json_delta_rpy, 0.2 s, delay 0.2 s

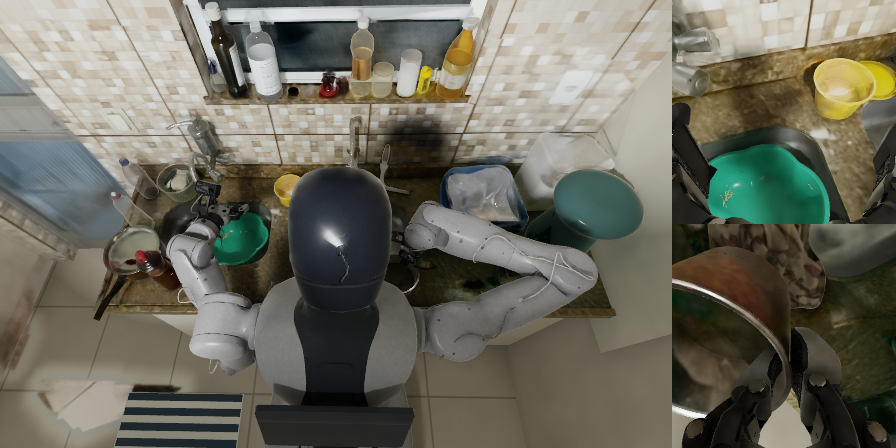R 266 -202 131, 5 7 -100, 87 -49 0, 5. L 453 339 202, 92 -28 -27, -28 -96 3, 121. Camera -178 -21 1135, 49 3 -87, 2 -100 -2

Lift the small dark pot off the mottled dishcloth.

{"right": {"position": {"x": 1.9, "y": -26.7, "z": -1.2}, "rotation": {"roll": -0.1, "pitch": 0.0, "yaw": 2.0}, "grip": 0.00}}
